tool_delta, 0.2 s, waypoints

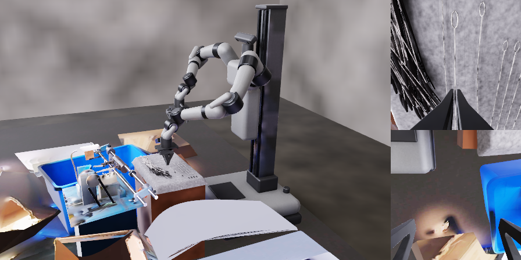R -91 691 2028, -1 100 -1, -93 -2 -36, 89. L -139 792 1699, 2 100 -1, 91 -1 42, 4. Camera 830, 0 34 94, 100 0 0

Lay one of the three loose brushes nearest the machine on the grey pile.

R500500500500500500500 L560465490502502496496
